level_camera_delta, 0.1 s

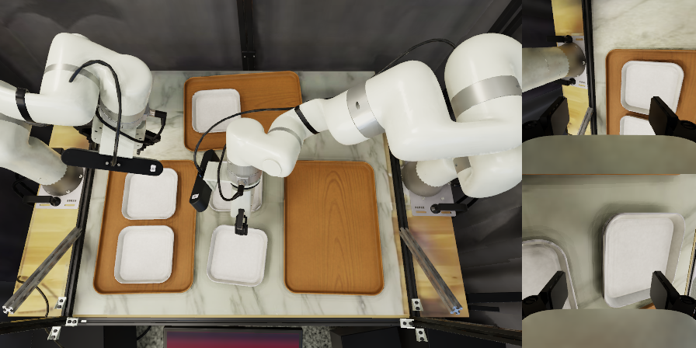R -48 880 190, -5 91 -41, -9 -42 -90, 89. L -338 722 328, -42 91 -1, 91 42 1, 89. Camera 954, 0 94 34, 100 0 0

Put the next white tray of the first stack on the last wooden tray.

R493521499500501500500 L500500500500500500501
